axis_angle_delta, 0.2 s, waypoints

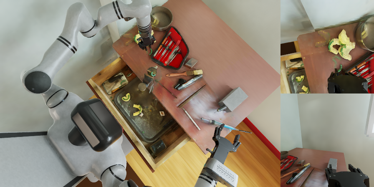R 424 -342 179, 94 21 -26, 23 -97 3, 64. L 460 196 53, 9 -8 -99, 97 -21 11, 20. Camera 162 -106 842, 13 16 -98, 77 -64 0

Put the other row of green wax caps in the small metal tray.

left position: 0.8 -0.1 0.0; rotation: 0.00 -0.03 1.00 0.9; gripper: 2.1
